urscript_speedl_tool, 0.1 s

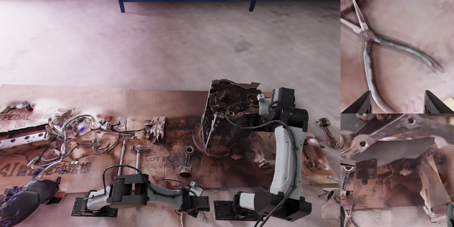R 338 667 402, 1 89 45, 100 0 -2, 98. L 82 1035 151, 22 97 9, 86 -15 -48, 50. Camera 1134, -2 82 57, 100 2 0

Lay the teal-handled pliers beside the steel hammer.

speedl(in_tool([0.000, 0.000, 0.000, 0.00, 0.00, 0.00]), a=5) # right
rq_move(0) # right
speedl(in_tool([-0.008, -0.007, 0.003, -0.01, 0.00, 0.03]), a=5) # left
rq_move(125) # left
